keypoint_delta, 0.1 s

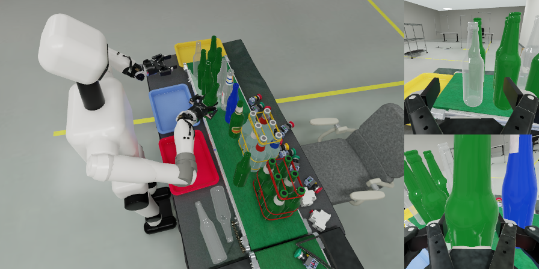R 49 992 855, 57 18 80, 77 22 -60, 67. L -153 985 1128, 91 0 41, 41 0 -91, 88. Camera 1215, 0 84 55, 100 0 0

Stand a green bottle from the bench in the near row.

R502500508531510477469488526 L500500500502500496498500504
